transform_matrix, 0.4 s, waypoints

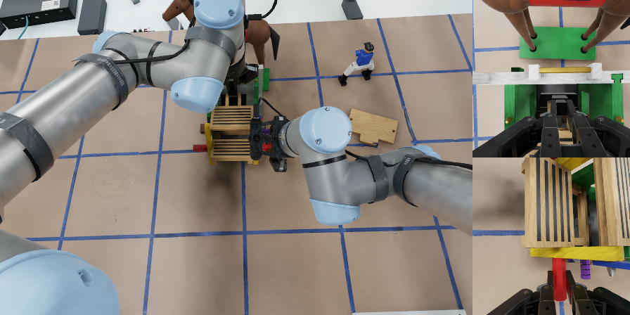R 515 -77 81, 35 23 -91, 94 -4 35, 18. L 657 14 162, 25 -1 -97, -4 -100 0, 15. Camera 175 -20 791, 40 4 -91, -2 -100 -5
right matrix: -0.041 0.937 0.346 0.515 0.972 -0.042 0.230 -0.077 0.230 0.346 -0.910 0.081; gripper: 0.018
left matrix: 0.966 -0.040 0.255 0.657 -0.039 -0.999 -0.009 0.014 0.255 -0.001 -0.967 0.162; gripper: 0.015

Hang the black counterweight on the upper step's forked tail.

right gripper: 0.000
left matrix: 0.965 -0.039 0.258 0.654 -0.037 -0.999 -0.011 0.014 0.258 0.001 -0.966 0.164; gripper: 0.000
